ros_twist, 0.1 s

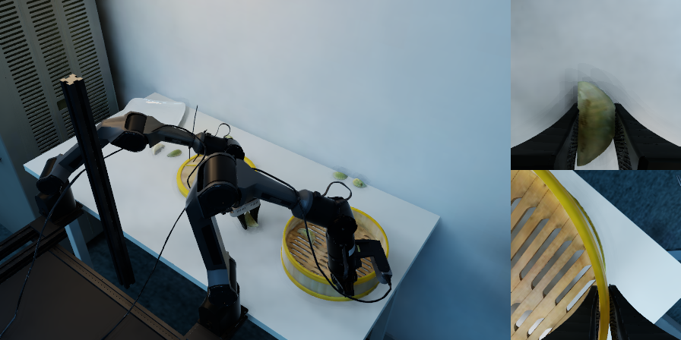R 173 -505 105, 9 -13 -99, -78 -62 1, 8. L 280 -161 14, -9 -33 -94, -91 41 -6, 27. Camera -473 -721 978, 63 45 -63, 58 -81 0

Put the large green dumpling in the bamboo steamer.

right_twist: {linear: {x: 0.000, y: 0.000, z: 0.000}, angular: {x: 0.00, y: 0.00, z: 0.00}}
right_gripper: {position: 0.000}
left_twist: {linear: {x: 0.017, y: -0.006, z: 0.003}, angular: {x: -0.02, y: -0.11, z: 0.08}}
left_gripper: {position: 0.001}
